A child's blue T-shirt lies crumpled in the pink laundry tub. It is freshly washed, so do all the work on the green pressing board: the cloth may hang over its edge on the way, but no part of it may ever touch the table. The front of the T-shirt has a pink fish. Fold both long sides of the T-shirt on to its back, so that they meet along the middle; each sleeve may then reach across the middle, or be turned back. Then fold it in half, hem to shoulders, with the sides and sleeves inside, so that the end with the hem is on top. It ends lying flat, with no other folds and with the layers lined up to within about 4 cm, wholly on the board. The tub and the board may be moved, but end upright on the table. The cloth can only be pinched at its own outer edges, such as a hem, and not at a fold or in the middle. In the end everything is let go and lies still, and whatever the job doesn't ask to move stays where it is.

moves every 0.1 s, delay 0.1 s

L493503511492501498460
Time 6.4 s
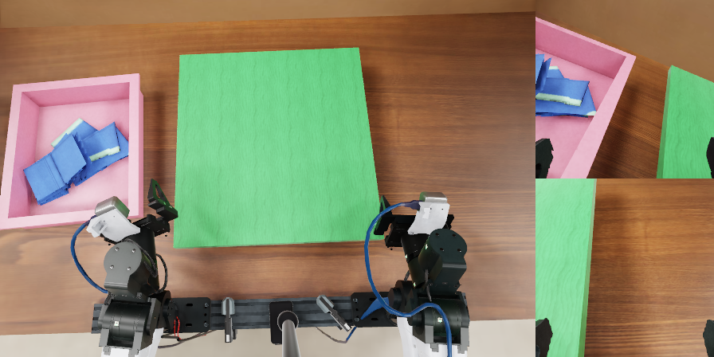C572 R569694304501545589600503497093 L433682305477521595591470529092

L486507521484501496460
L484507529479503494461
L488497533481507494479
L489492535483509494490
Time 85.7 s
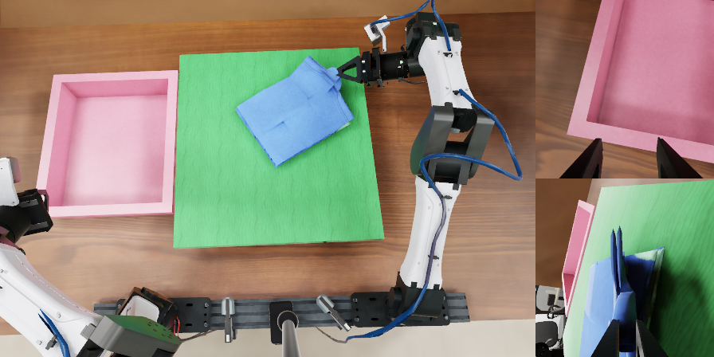C572 R538691375406535507535588534012 L392671299487578561598500521032

R499503501
R500499501
R500499500
hold
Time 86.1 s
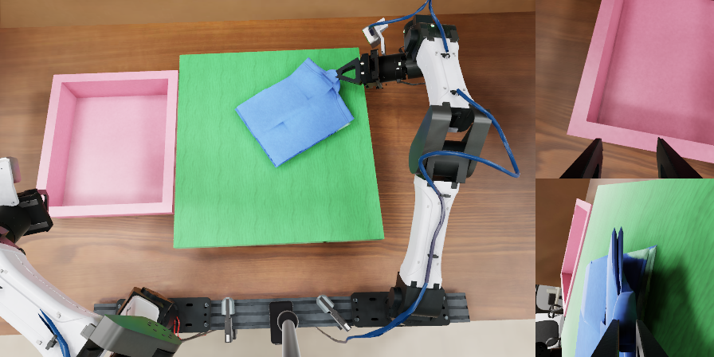C572 R538693375406535506535588533012 L392671299487578561598500521032

hold
hold
R500501500499500500522
R500501500499500500522
R500500500499500500516
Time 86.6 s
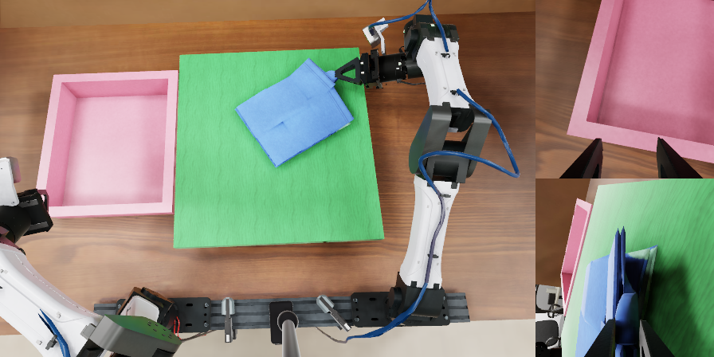C572 R537693375406535506535588533024 L392671299487578561598500521032

hold
hold
hold
R501497500
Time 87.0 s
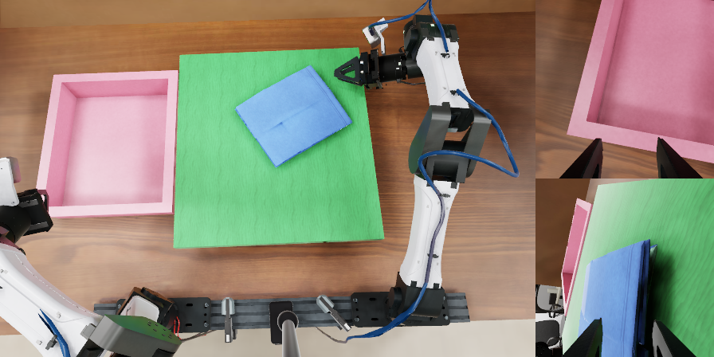C572 R537693375406535506535588533032 L392671299487578561598500521032

R501495500
R505480500501501499500
R508465501
R511449502504504494500
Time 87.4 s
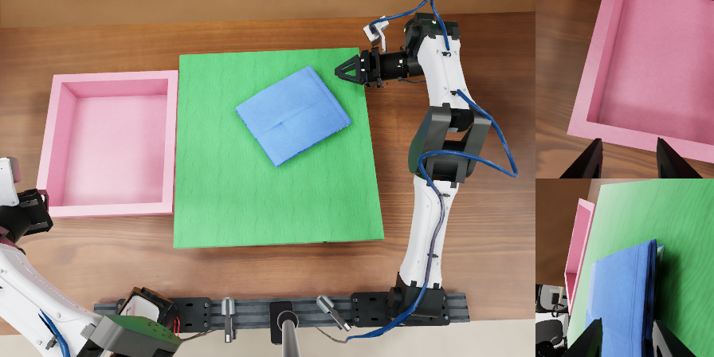C572 R537689374406534505534589530032 L392671299487578561598500521032

R512440504507507489500
R514434501505512484500
R515418501508515482500
R513430498507512486500
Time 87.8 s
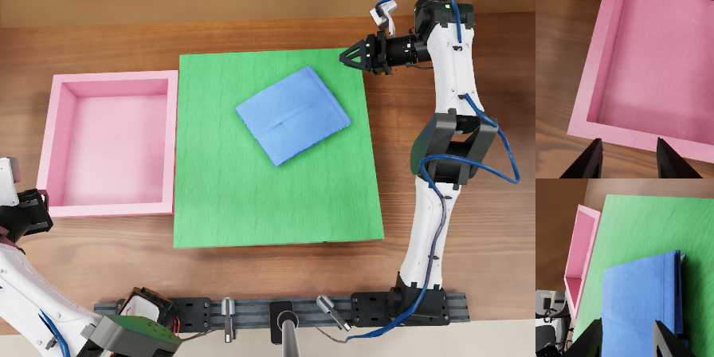C572 R539676376410542510543585531032 L392671299487578561598500521032

R510455497504509491500
R508484498499506495500
R507497499497505496500
R506496499499504497500
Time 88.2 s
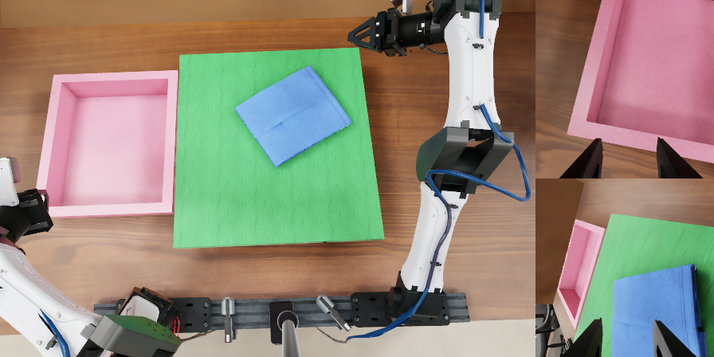C572 R540663376414548519551579533032 L392671299487578561598500521032

R506495499499503497500
R505493497
R504490498
R503490499503501499500
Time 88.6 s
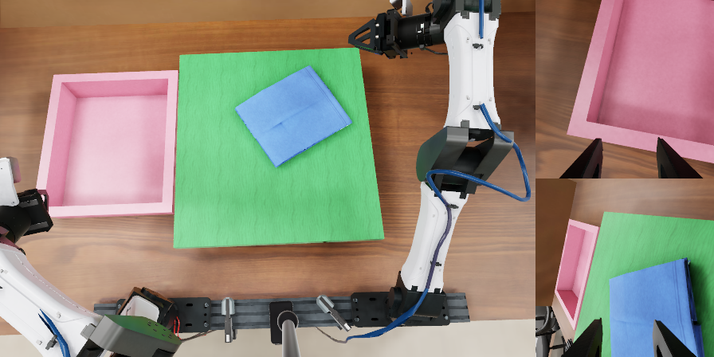C572 R541665376416550519554579529032 L392671299487578561598500521032

R502490499503500500500
R500491499
R499497500
hold
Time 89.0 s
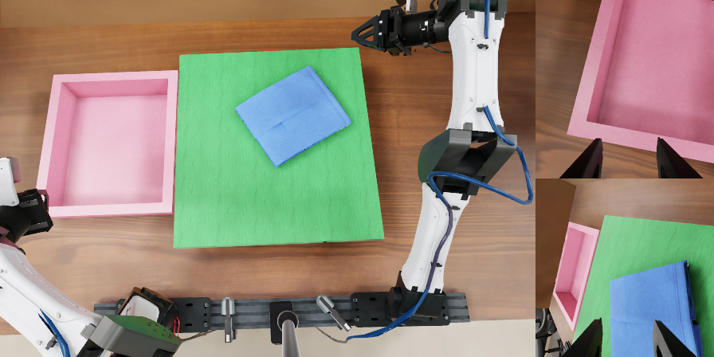C572 R542662376416551521555578531032 L392671299487578561598500521032

hold
hold
hold
hold
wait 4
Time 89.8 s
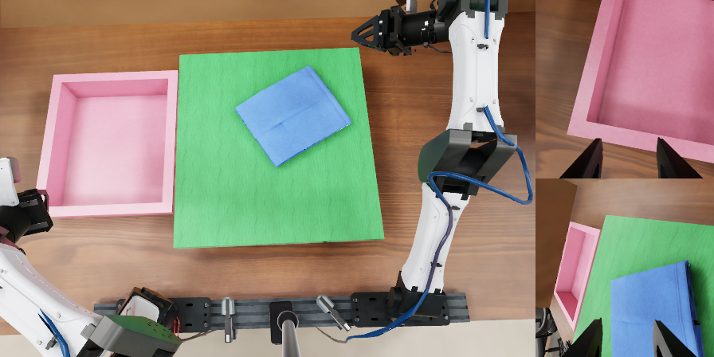C572 R542661375416550521554578531032 L392671299487578561598500521032

hold
hold
hold
hold
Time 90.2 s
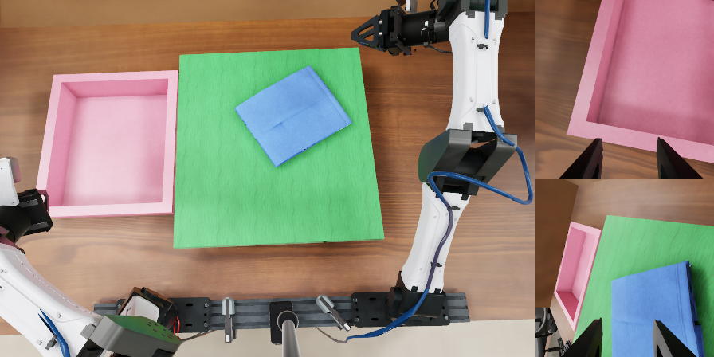C572 R542661375416550521554578532032 L392671299487578561598500521032

done
